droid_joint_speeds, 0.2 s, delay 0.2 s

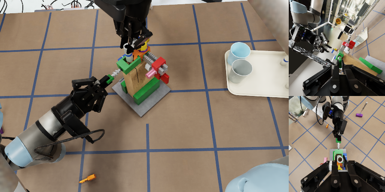R joints 109 -63 59 281 -73 246, 549 40 314, -24 24 -94, 74 67 -2, 23. L joints -77 -127 -139 -273 30 -302, 485 109 242, 67 -74 2, -37 -37 -85, 10. Camera 170 -22 809, 41 3 -91, -2 -100 -4

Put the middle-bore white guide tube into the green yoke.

[0.00, 0.00, 0.03, -0.02, 0.00, 0.00, 1.00, -0.01, -0.01, 0.01, 0.00, 0.01, 0.00, 1.00]
